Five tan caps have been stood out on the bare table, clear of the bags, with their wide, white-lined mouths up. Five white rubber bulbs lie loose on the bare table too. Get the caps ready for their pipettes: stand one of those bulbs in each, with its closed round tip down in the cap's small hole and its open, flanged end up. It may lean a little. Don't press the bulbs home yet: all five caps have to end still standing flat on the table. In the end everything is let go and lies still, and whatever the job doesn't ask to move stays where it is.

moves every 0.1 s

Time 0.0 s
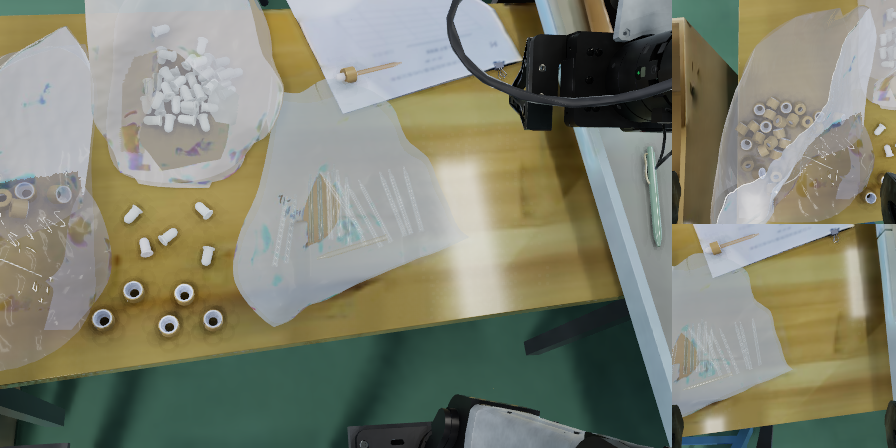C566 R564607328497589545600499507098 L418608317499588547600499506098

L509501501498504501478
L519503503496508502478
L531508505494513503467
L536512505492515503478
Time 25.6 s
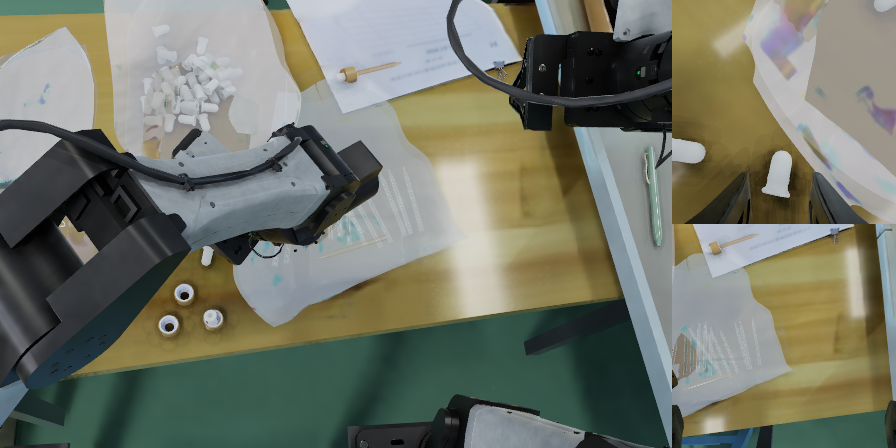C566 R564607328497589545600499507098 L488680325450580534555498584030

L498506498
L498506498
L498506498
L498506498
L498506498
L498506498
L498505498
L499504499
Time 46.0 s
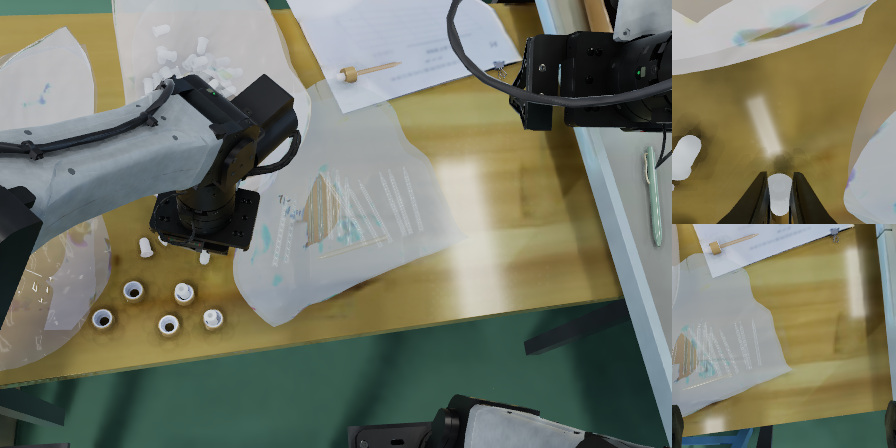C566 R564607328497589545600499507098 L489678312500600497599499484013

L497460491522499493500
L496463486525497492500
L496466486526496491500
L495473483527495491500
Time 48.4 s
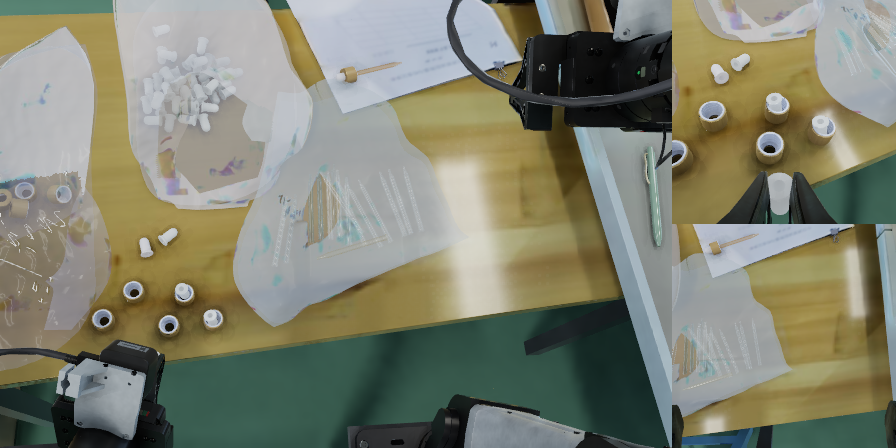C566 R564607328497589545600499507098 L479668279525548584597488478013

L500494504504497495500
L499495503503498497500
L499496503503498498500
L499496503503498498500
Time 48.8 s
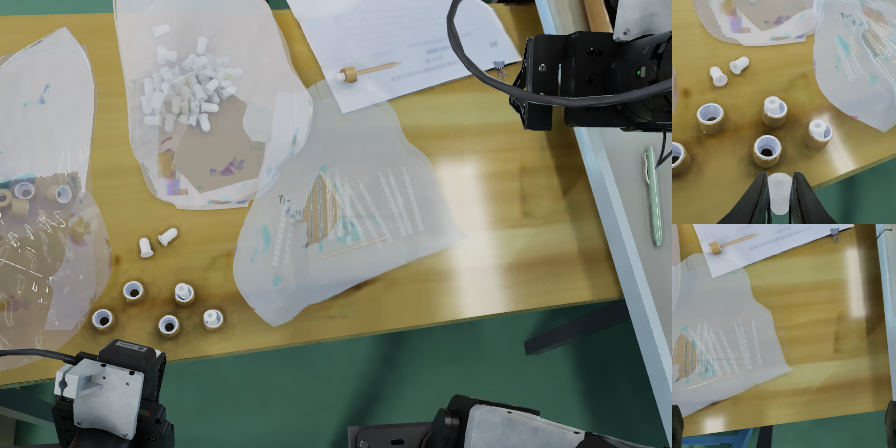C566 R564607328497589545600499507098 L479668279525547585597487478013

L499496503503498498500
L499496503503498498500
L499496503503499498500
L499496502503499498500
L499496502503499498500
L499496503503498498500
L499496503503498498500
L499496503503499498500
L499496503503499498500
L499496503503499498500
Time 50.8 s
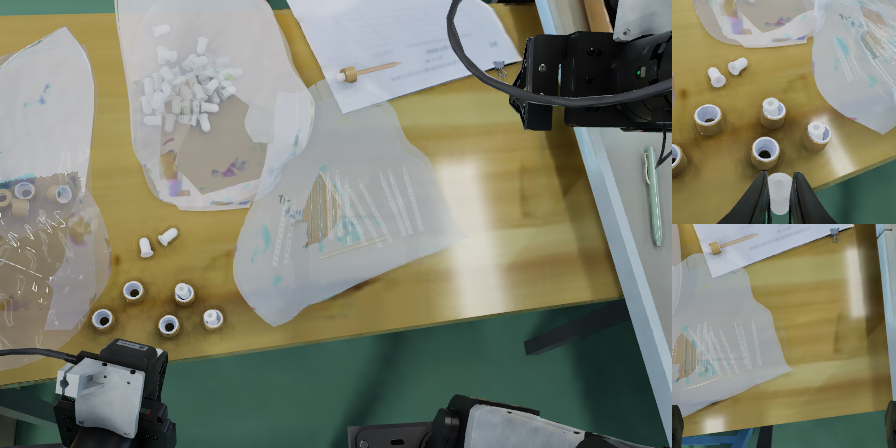C566 R564607328497589545600499507098 L479668281524546585597486480013

L506499523503498499500
L512499518
L516498513501503497500
L514499512500503498500
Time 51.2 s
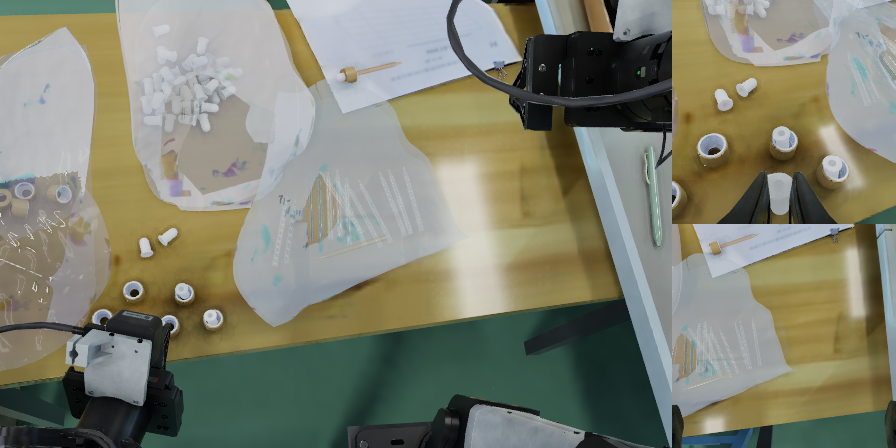C566 R564607328497589545600499507098 L479669287521544587598487482013

L512500510500503498500
L511500508500503498500
L509501506500503499500
L508501506
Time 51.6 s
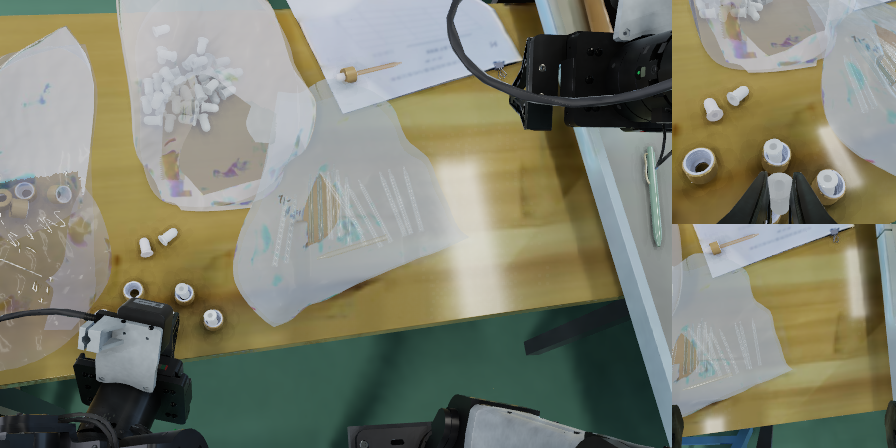C566 R564607328497589545600499507098 L481669290523544587597488481013

L507501507
L506501507
L505500504
L505500502
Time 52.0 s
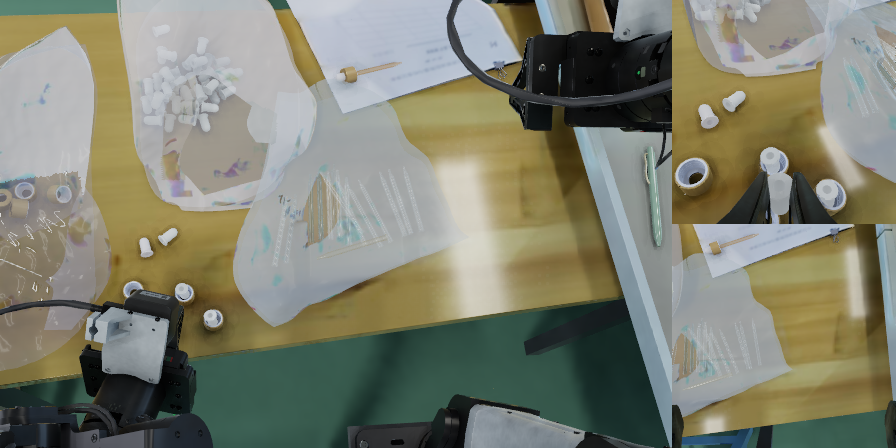C566 R564607328497589545600499507098 L482669292523544587597488480013

L504500501
L503500501
L502500501
hold
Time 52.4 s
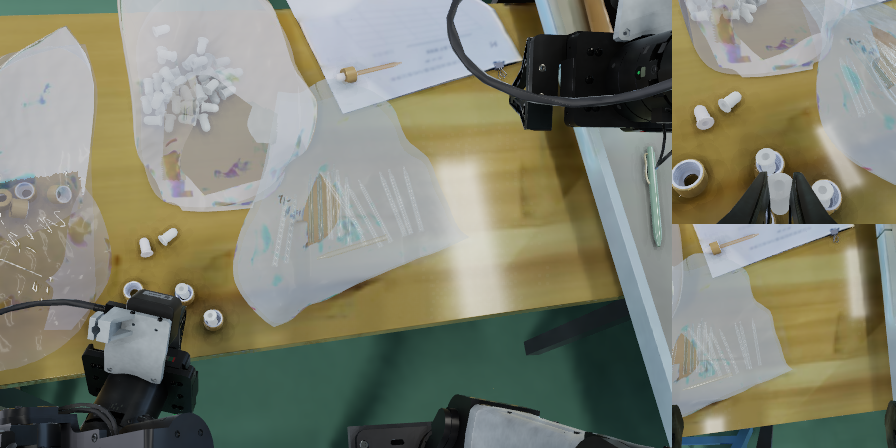C566 R564607328497589545600499507098 L483669292524544587597488479013

hold
hold
hold
hold
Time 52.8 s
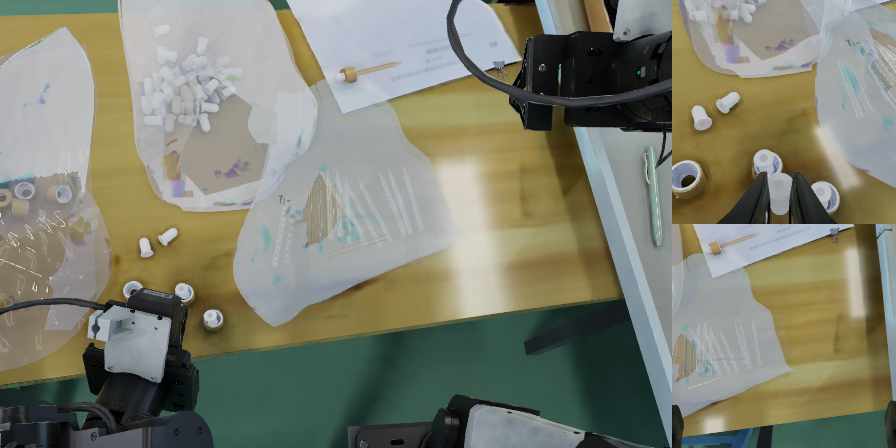C566 R564607328497589545600499507098 L483669292524544586597487479013

hold
hold
hold
L498505500500500503500
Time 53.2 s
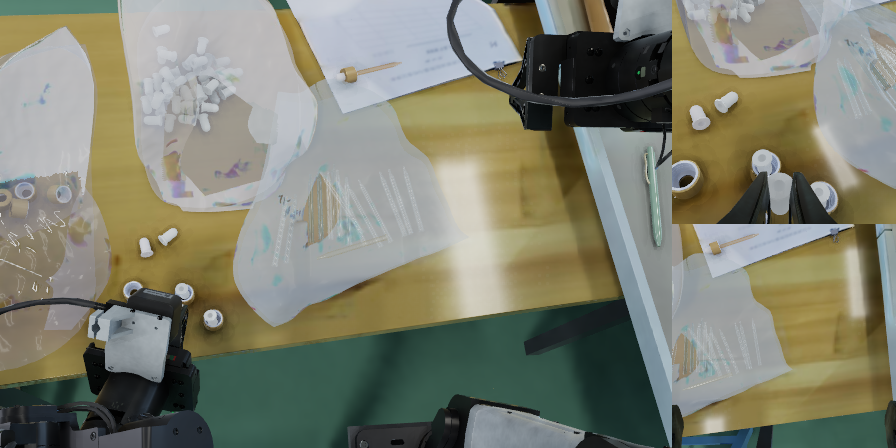C566 R564607328497589545600499507098 L483669292525544586597487479013

L496510499499500506500
L494515499499500509500
L493516499499500510500
L493515499499500509500
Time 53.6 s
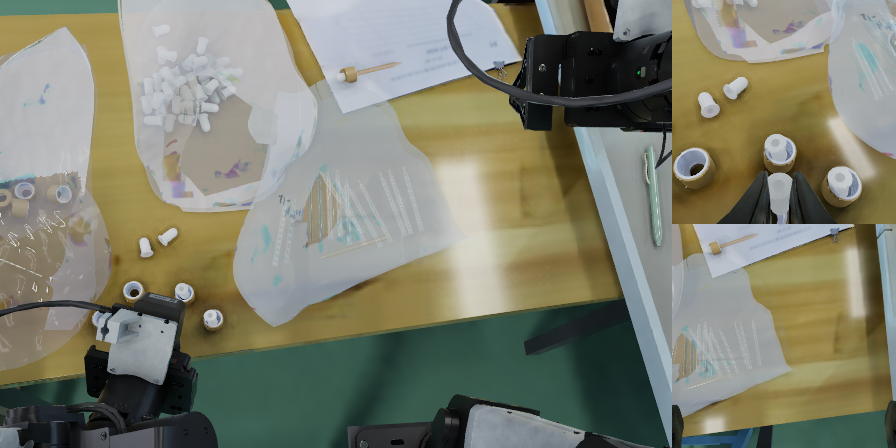C566 R564607328497589545600499507098 L481674292520547586598495479013

L493512499499500508500
L494509499499500506500
L495508499499500505500
L496506499500500504500
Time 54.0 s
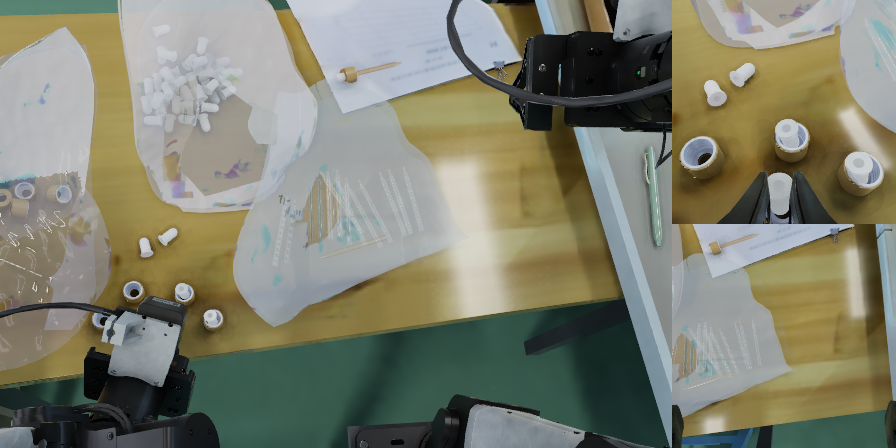C566 R564607328497589545600499507098 L480677292518549585598501479013

L497504500500500503500
L498501500500499502514
L499499500500499501514
L499499500500499501510
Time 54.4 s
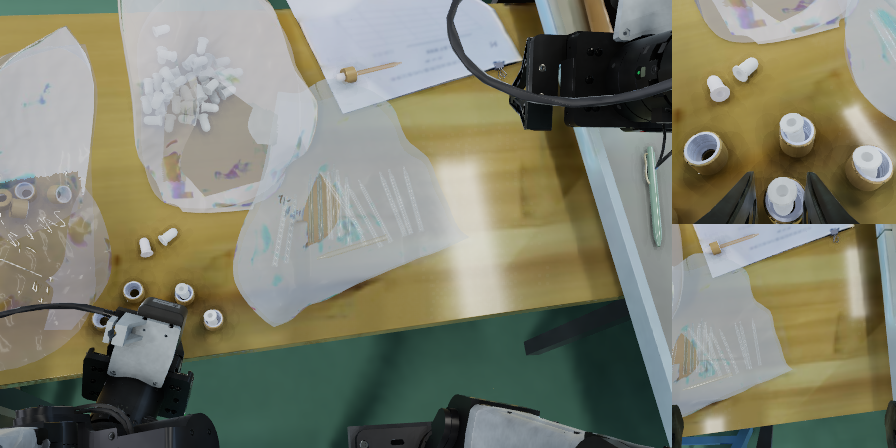C566 R564607328497589545600499507098 L479678291517550585598503479025

hold
hold
hold
L504493501501500496500
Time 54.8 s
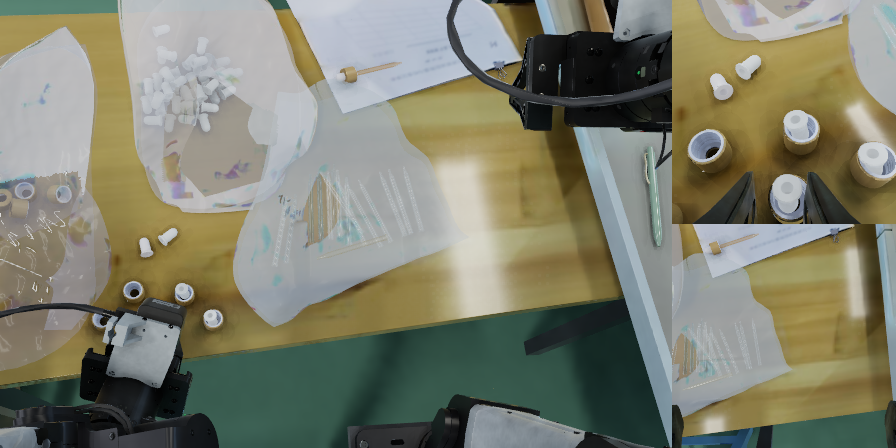C566 R564607328497589545600499507098 L479678291516550585598504479026

L507487501502500492500
L509482502502500489500
L510479502502500488500
L507481502500503493508
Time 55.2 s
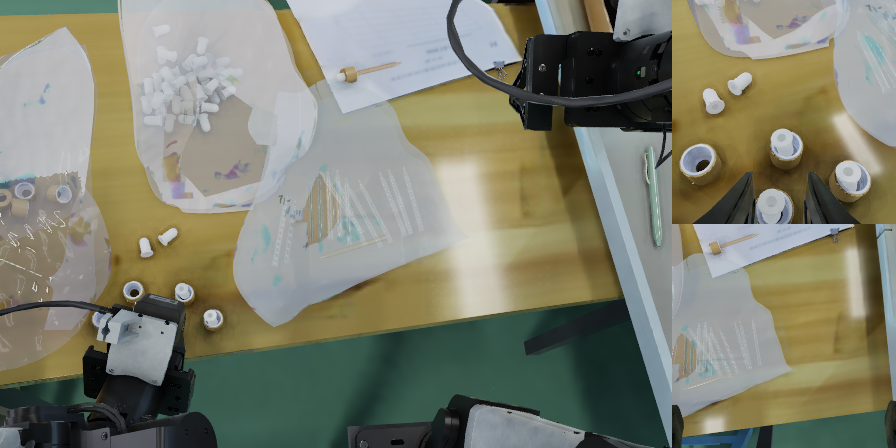C566 R564607328497589545600499507098 L481674292520548586598496479028

L504483503498507498508
L500484508494514504512
L497486511492519509508
L495492515491524513505
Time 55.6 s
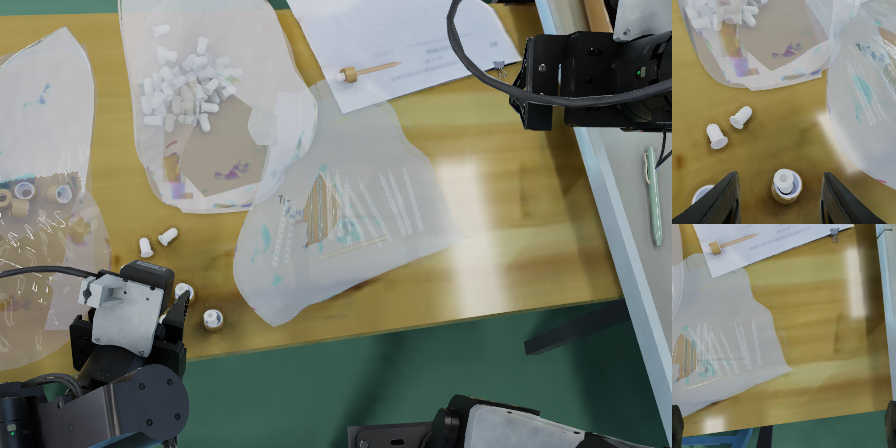C566 R564607328497589545600499507098 L479666297526550582596491474041

L497499515490529516500
L500503517489532516500
L505500518489535513500
L510499518490537510500
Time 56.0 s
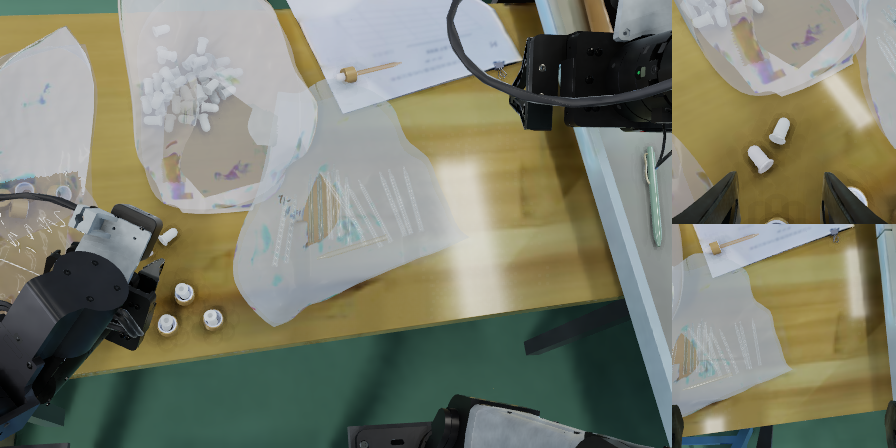C566 R564607328497589545600499507098 L472667307530565570591501459041

L512501515491537508500
L515501506494532504500
L515500504496529502500
L514500505497525502500
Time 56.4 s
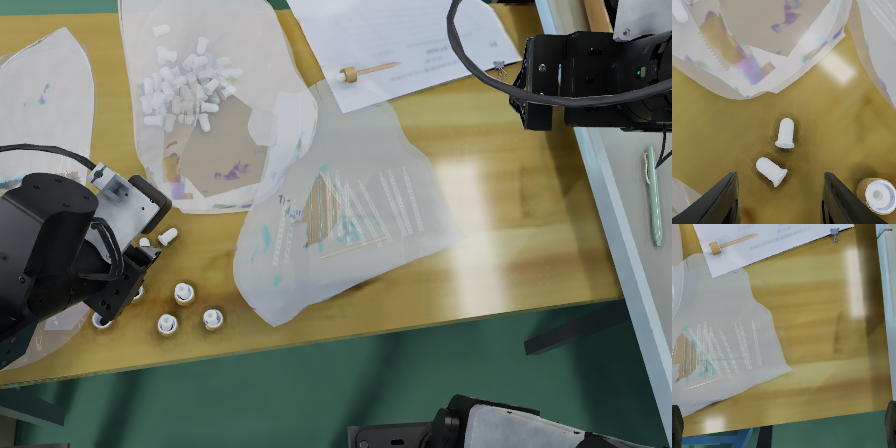C566 R564607328497589545600499507098 L472670311539575554579502439041

L510500509498522502500
L509498507499518501500
L509498504500516500500
L509499503499515500500
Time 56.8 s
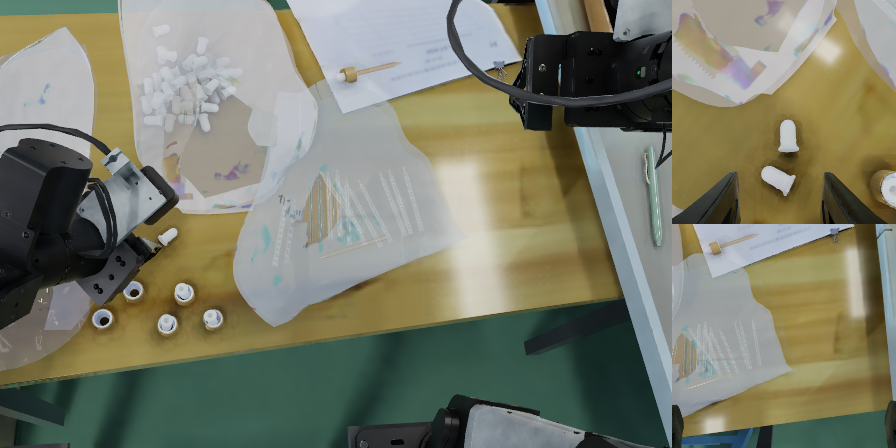C566 R564607328497589545600499507098 L472672313542578545571502430041

L508501503499514500500
L507501504499514500500
L507501503499513500500
L507499503500511499500
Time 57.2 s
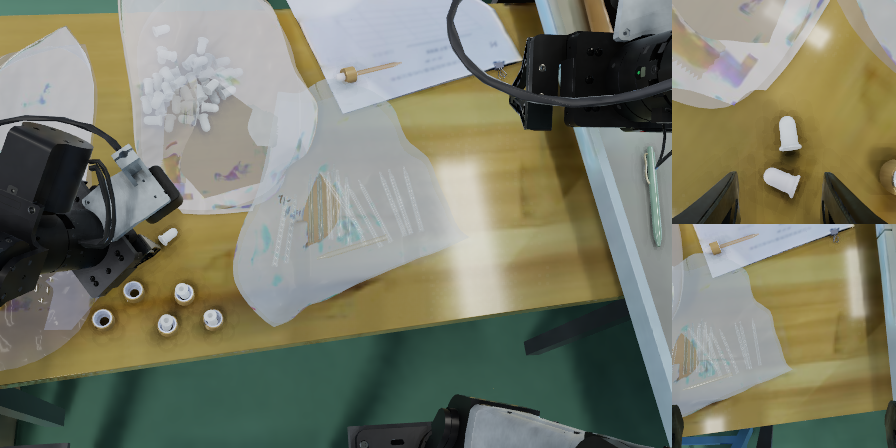C566 R564607328497589545600499507098 L472674314544582538564501423041

L508496502501508498500
L507495501501506497500
L507494502502505497500
L507494503502504497500
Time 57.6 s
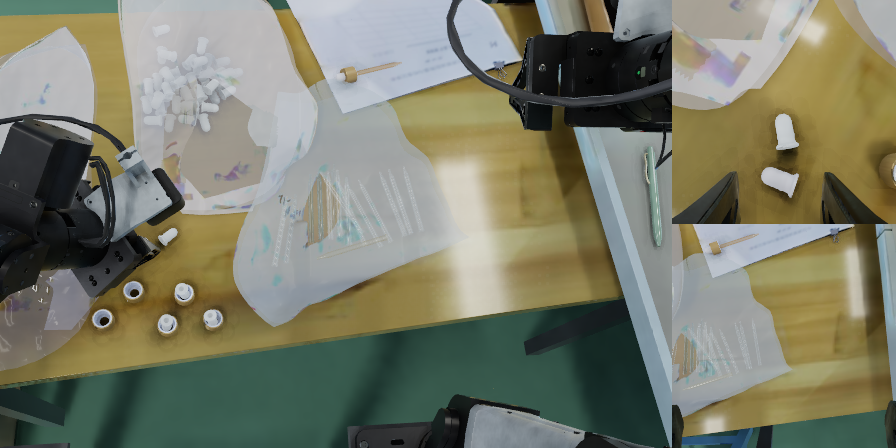C566 R564607328497589545600499507098 L472675314544582535561501421041

L507494503502503497500
L507494503501503496500
L507494503501503496500
L507494503502503496500
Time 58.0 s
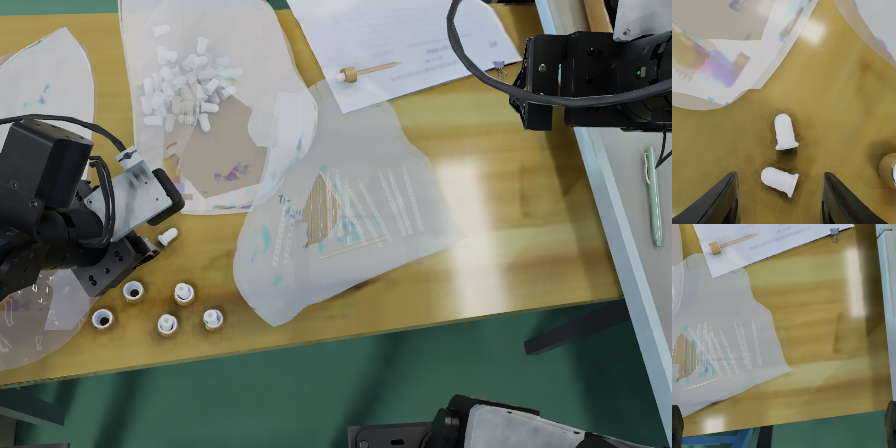C566 R564607328497589545600499507098 L472675314545582535561501420041

L507493503502503497500
L507493503502503497500
L507493503502503497500
L507493503502503497500
L507493504502503497500
L507494503502503497500
L506495502501503497500
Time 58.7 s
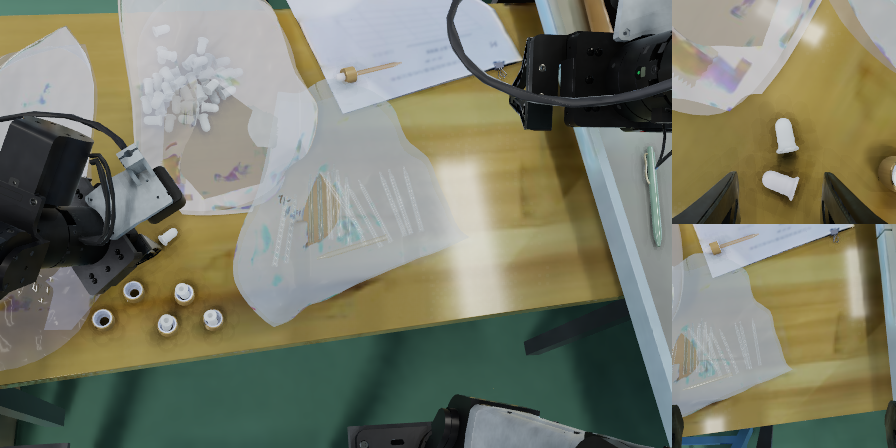C566 R564607328497589545600499507098 L472674314545582535560501420041

L506496501501503497500
L505496502501502497500
L505496502501502498500
L505496502501502498500
L505496502501502498500
L504497502501502498500
L504497501501502498500
L504497501
L504497501
L504497501
L508503502501500498500
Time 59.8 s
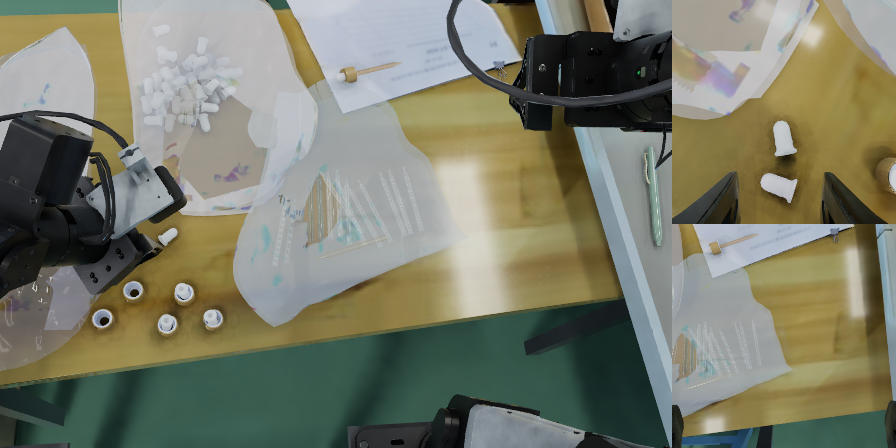C566 R564607328497589545600499507098 L473674314546582535559501420041

L512508503501499498500
L511509504
L508510505501498498500
L503510505502497499500
